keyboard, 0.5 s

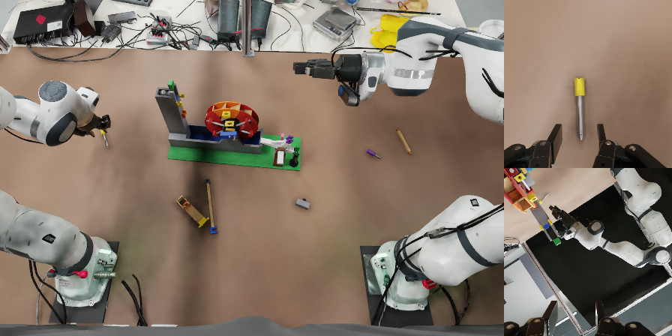R 142 638 630, -100 2 1, -2 -54 -84, 43. L -568 999 646, -11 96 25, 91 0 40, 43. Camera 1092, 2 90 45, 100 -2 0

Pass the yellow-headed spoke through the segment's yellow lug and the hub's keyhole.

R> x1 L> a3 f15 w4 x1
